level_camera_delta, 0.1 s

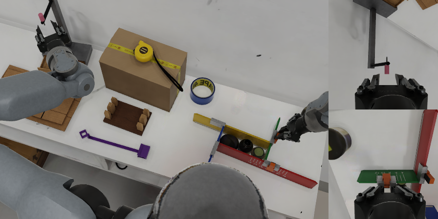R 378 1214 506, -30 94 14, -40 0 -91, 14. L -366 980 776, -43 31 85, -89 0 -45, 39. Camera 1300, 0 90 44, 100 0 0

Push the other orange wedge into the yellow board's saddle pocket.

R500501500500500500486 L495504511500500500501
